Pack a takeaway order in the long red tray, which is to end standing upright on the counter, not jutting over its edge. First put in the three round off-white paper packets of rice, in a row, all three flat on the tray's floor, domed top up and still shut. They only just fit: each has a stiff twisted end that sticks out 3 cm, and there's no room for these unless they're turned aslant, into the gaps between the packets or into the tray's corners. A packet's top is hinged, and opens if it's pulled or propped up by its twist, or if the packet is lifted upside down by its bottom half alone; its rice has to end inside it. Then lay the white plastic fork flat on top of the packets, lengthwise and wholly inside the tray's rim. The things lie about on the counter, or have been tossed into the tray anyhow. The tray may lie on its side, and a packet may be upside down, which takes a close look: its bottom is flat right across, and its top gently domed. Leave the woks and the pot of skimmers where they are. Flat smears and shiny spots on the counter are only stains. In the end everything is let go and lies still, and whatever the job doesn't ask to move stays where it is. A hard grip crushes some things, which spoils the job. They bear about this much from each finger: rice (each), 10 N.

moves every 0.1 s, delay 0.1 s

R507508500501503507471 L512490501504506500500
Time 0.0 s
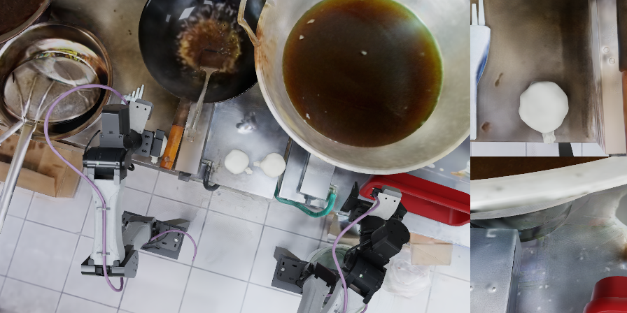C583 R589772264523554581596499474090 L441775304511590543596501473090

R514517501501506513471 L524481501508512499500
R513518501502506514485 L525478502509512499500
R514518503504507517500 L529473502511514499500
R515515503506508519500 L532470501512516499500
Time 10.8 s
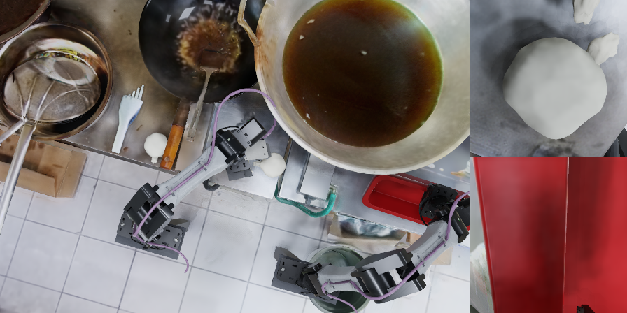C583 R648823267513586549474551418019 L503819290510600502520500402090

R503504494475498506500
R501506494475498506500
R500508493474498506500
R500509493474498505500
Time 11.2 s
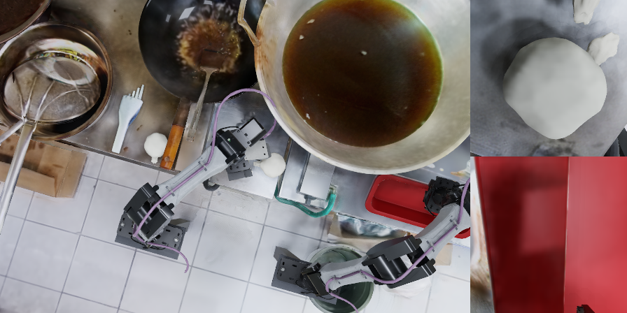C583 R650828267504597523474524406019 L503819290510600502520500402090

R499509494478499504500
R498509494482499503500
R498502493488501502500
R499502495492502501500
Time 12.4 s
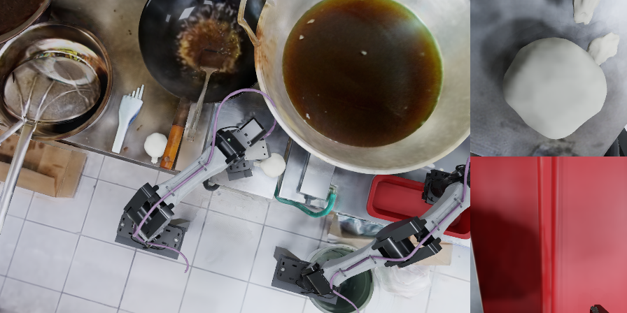C583 R650836266499600500477499403031 L503819290510600502520500402090

R500508501499502500523
R501507502499502499519
R501505502500502499510
R502504502
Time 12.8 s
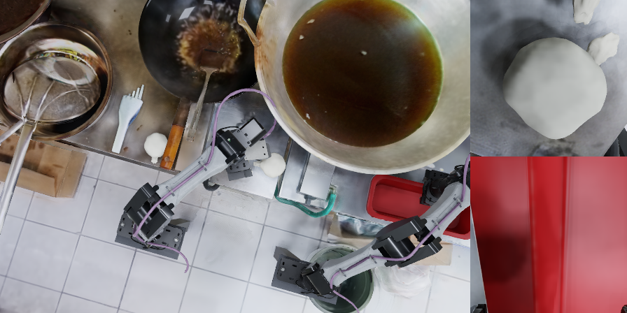C583 R649837266498600499477498403055 L503819290510600502520500402090

R502502503
R502501503
R502501503
R502501502
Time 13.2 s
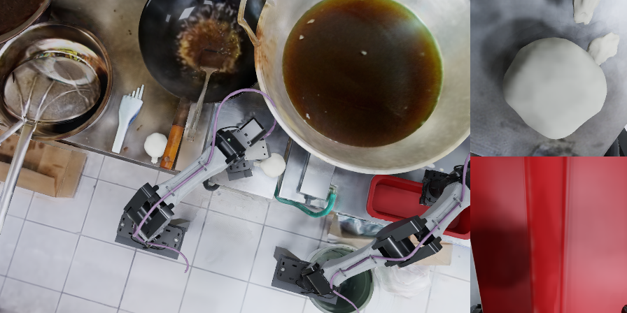C583 R650837266498600499476499403055 L503819290510600502520500402090

R501501502
hold
hold
hold
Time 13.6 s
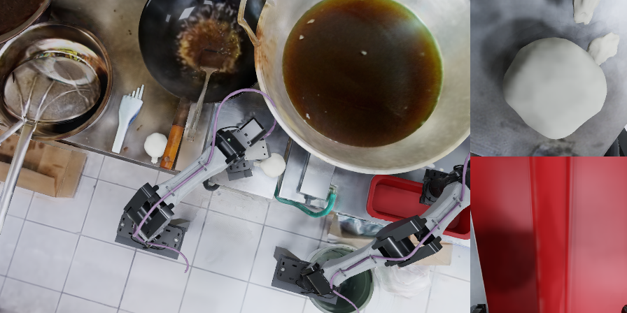C583 R650838266499600499475499403055 L503819290510600502520500402090

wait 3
L498514498499501505500
L496529496498503510500
L495534496498503511500
L495541497498502509500
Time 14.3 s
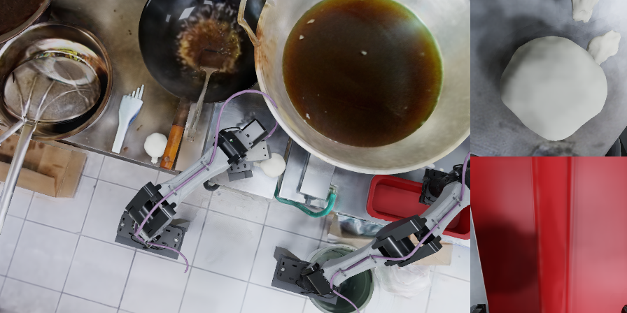C583 R650838266499600499475499403055 L503824289504600500518500402090

L497538500499501505500
L500532503
L502529504
L503526504
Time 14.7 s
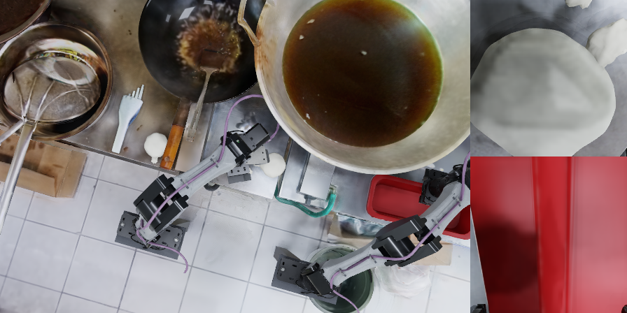C583 R650838266499600499475499403055 L502833288499600498518499402090

L503523504
L503520504
L502516503
L501515502
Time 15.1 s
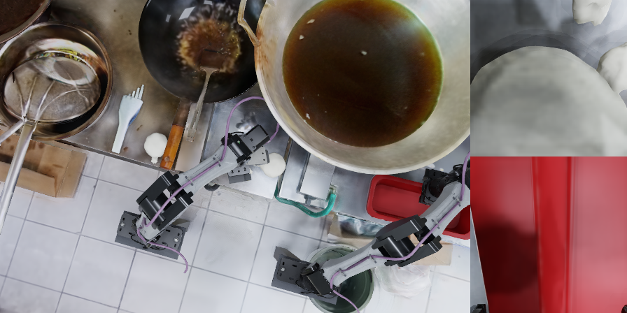C583 R650838266499600499475499403055 L502839289500600499518499402090

L500515501
L499516501
L499517501
L499514501
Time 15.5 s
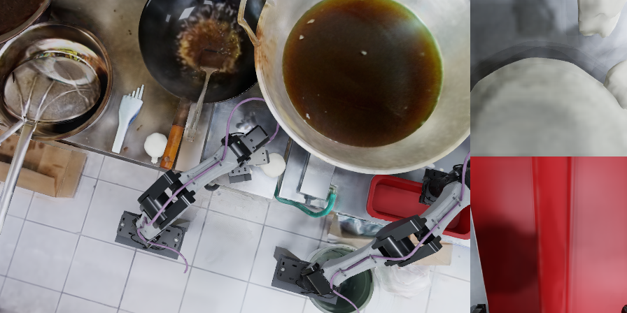C583 R650838266499600499475499403055 L502841289500600500518500402090

L499511501
L499508501
L499507500500501501495
L498506500500501501495
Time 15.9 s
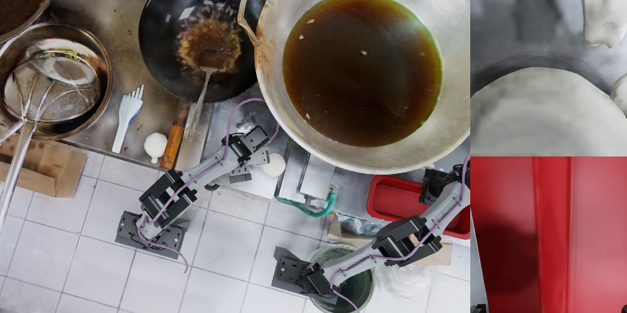C583 R650838266499600499475499403055 L503843289500600500518500402088

L498504500500501501495
L499502500500500500495
L500500500500500500495
L500500500500500500495
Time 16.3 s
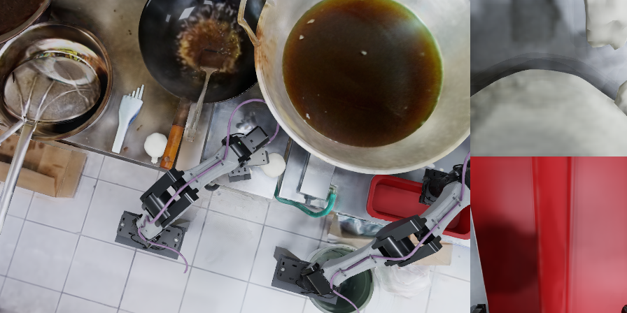C583 R650838266499600499475499403055 L502844289500600500517500401081

L500500500500500500495
L500500500500500500495
L500500500500500500495
L500500500500500500495
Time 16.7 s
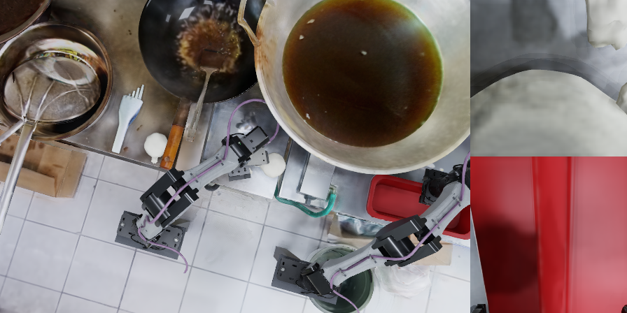C583 R650838266499600499475499403055 L502844289500600500517500401075

L500500499500500500495
L500500499500500500495
L500500499500500500509
hold
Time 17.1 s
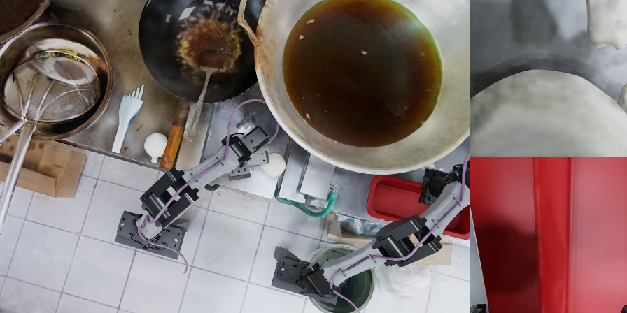C583 R650838266499600499475499403055 L502844289500600500517500401074

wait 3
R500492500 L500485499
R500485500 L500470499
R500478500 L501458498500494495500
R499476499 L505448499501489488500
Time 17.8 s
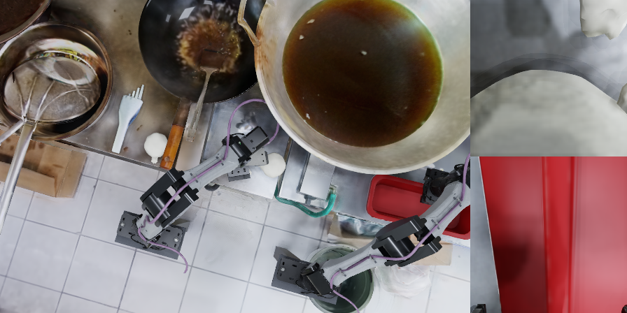C583 R651835267500600500475500403055 L501842288498600498517499401074

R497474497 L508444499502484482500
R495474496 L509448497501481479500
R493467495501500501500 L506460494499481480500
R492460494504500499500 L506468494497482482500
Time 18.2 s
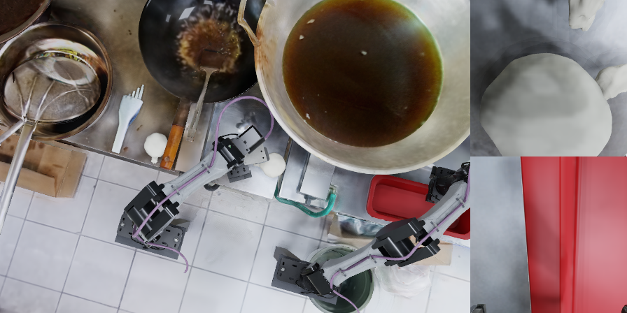C583 R651828267501600500475501403055 L503828287513599503530498405073

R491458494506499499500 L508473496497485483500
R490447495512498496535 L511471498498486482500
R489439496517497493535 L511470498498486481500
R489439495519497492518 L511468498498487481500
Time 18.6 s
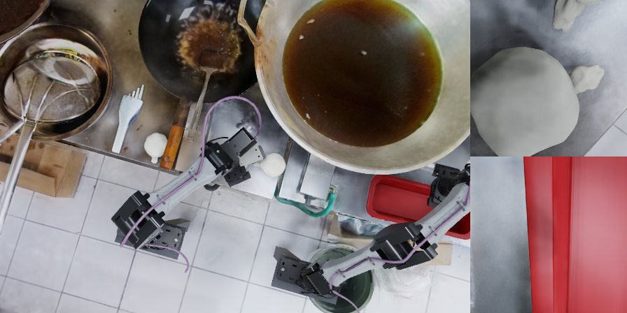C583 R649820266501600504476504403080 L503823285523597502541492409073

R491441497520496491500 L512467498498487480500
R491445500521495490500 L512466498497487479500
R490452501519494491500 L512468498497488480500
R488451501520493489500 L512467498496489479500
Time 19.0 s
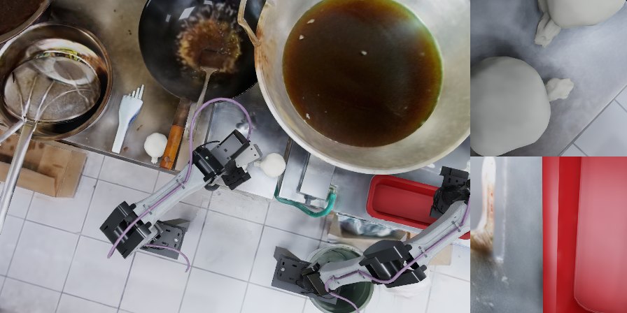C583 R645803263509597521479522405089 L505816282538592503550482415073

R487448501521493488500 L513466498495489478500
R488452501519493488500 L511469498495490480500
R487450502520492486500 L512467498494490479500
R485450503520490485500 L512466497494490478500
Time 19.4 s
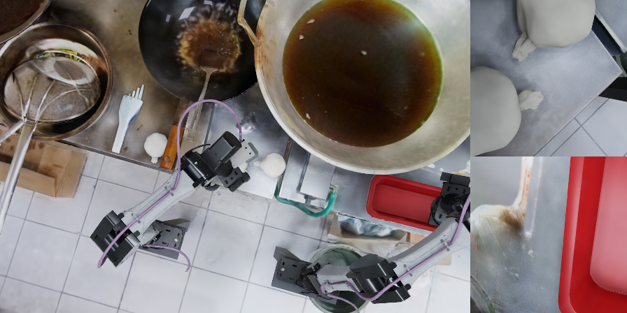C583 R641791262517592536486538409089 L506811280551586502555470422073

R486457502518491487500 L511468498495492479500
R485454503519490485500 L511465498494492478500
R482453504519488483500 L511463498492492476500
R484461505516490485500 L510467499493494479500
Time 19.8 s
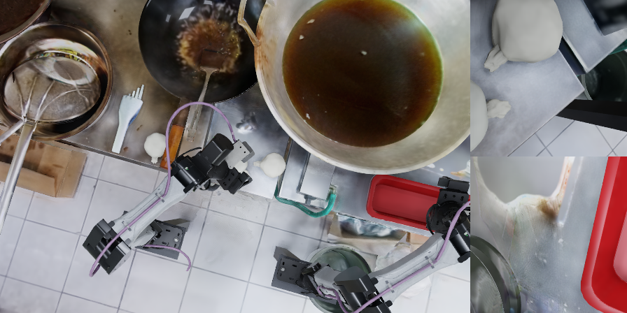C583 R635781261522584549497551414089 L507805278563577501556455430073

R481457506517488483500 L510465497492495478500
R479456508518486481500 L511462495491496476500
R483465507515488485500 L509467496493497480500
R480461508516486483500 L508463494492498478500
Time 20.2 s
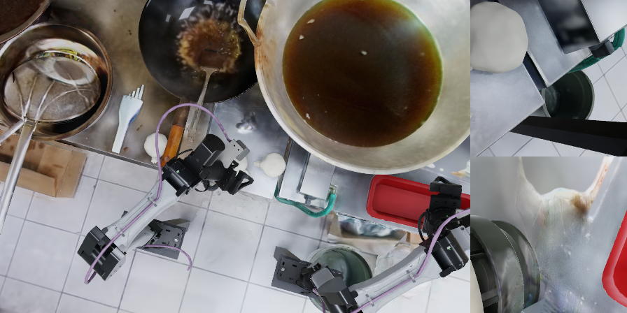C583 R629772261527575561511560421089 L508801276574567498552440439073

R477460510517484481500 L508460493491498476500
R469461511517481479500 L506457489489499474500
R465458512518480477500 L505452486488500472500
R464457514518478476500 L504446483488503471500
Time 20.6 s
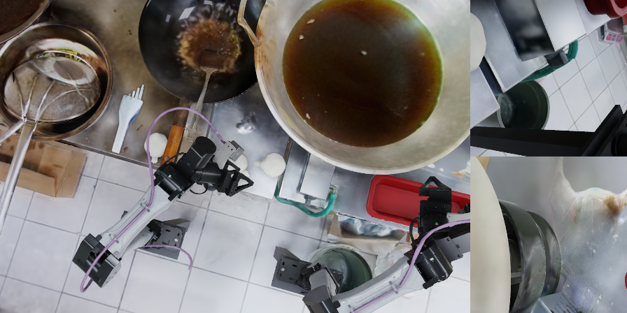C583 R622765262528563572528566431089 L509795273585552493543425450073

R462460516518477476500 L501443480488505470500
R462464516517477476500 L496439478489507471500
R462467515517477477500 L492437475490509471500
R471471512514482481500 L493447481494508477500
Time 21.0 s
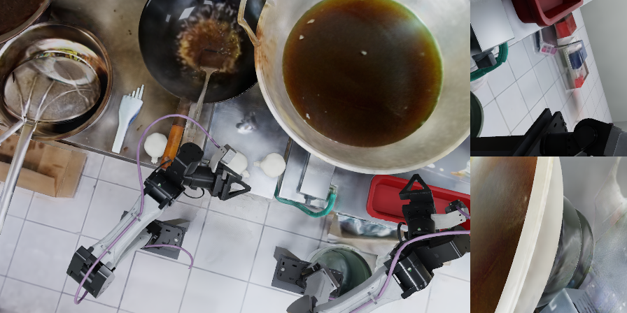C583 R611758265523550584551567446089 L508783267594530486522410462073

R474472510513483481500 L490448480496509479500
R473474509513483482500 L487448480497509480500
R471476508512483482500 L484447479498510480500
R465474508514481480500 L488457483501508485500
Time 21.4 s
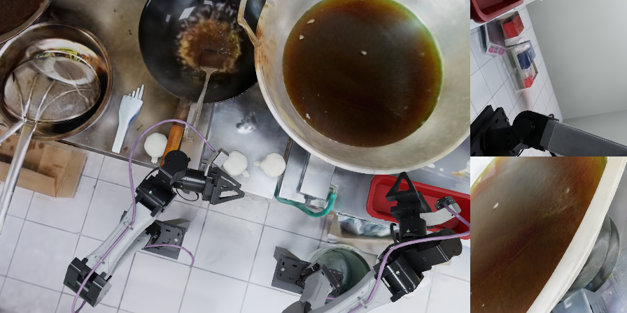C583 R605755267517541589564564458089 L505773262597512479505405469073

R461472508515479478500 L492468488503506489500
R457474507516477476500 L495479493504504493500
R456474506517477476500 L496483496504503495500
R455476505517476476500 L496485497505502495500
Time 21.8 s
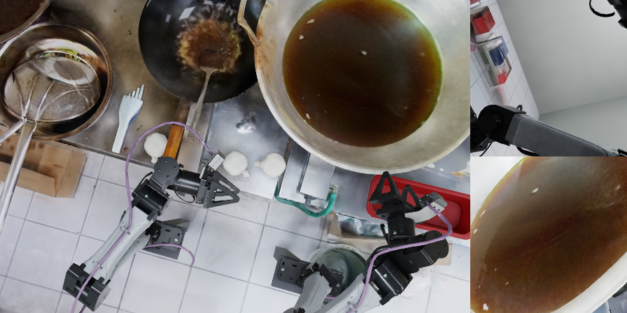C583 R594752269506531595579556477089 L504768260597506475499404471073

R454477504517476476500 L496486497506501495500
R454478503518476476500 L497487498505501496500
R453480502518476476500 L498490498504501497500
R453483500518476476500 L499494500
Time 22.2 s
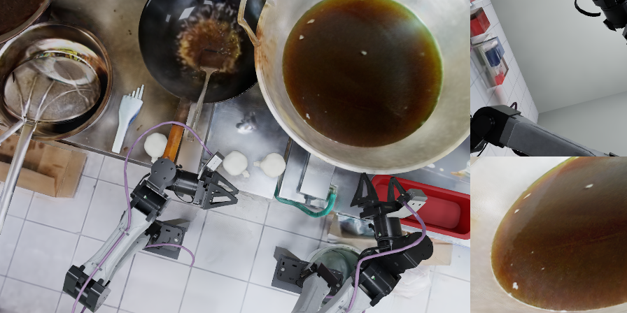C583 R582750271490521597590544500089 L503765259596504474495405468073

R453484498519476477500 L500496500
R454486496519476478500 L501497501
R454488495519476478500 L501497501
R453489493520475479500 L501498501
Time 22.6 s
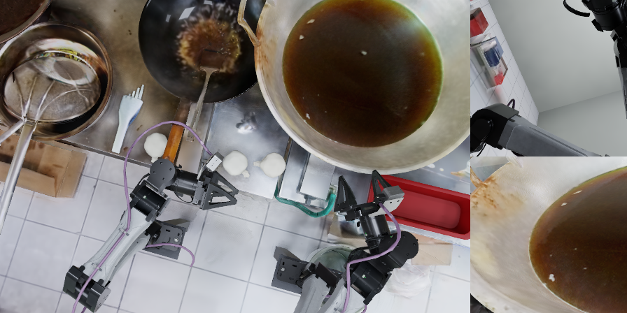C583 R570750271472512595593528524089 L502765259596503473494406467073

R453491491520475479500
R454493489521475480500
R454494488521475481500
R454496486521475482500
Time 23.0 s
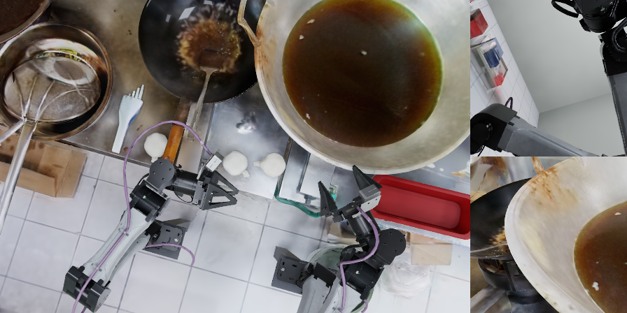C583 R559751271455507589589513544089 L502764259596503473494406467073

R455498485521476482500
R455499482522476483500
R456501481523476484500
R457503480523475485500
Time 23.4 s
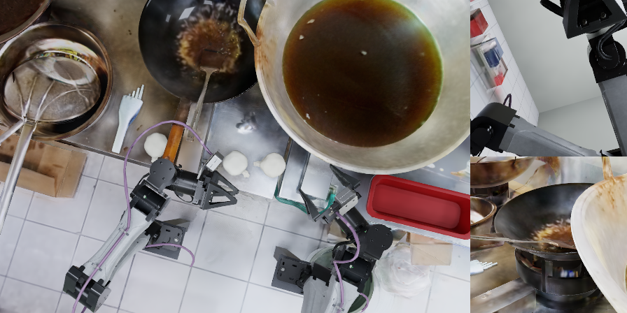C583 R545754268434502575575494566089 L503764259596503473494406467073

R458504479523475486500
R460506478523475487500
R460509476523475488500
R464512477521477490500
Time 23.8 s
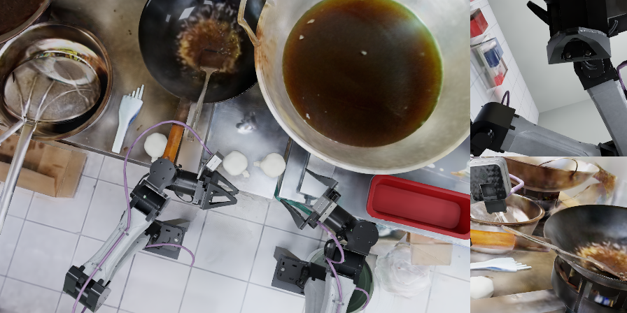C583 R533758264418499557555476580089 L503764259596503473494406467073

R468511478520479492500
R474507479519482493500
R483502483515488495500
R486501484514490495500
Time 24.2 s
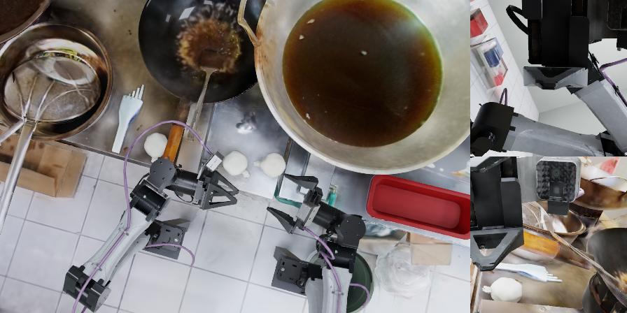C583 R525762260409498541539465585089 L503764259596503473494406467073

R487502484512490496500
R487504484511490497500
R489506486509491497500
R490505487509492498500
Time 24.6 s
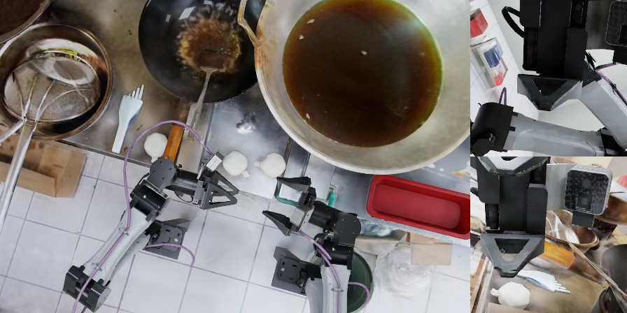C583 R522764258406498534532459585089 L503764259596503473494406467073

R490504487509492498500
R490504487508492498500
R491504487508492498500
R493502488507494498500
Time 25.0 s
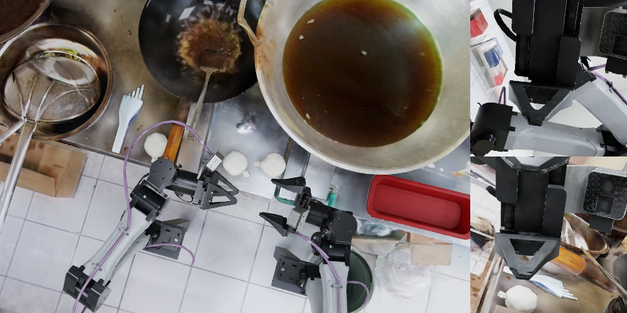C583 R519765257405497530528455585089 L503764259596503473494406467073

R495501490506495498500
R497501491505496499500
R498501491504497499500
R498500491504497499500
